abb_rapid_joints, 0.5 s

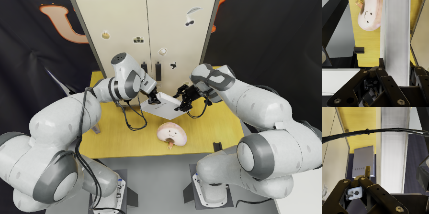R joints 15 -23 -12 -157 49 125 -117, 359 -113 419, -1 69 -73, -100 -1 1, 74. L joints -29 -21 -3 -145 -30 132 79, 361 -22 474, -1 -42 -91, 100 -1 -1, 36. Camera -154 -5 1313, 49 -3 -87, -7 -100 -1
T_ROB_R: MoveAbsJ [15.4,-23.5,-12.0,-157.3,49.3,125.5,-117.5], vmax, fine, tool0;
T_ROB_R: g_MoveTo 74.5;
T_ROB_L: MoveAbsJ [-28.8,-21.4,-2.6,-144.9,-30.4,132.1,78.9], vmax, fine, tool0;
T_ROB_L: g_MoveTo 36.0;

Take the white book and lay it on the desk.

T_ROB_R: MoveAbsJ [16.0,-22.7,-11.8,-157.5,50.6,126.6,-118.5], vmax, fine, tool0;
T_ROB_R: g_MoveTo 20.4;
T_ROB_L: g_MoveTo 0.3;
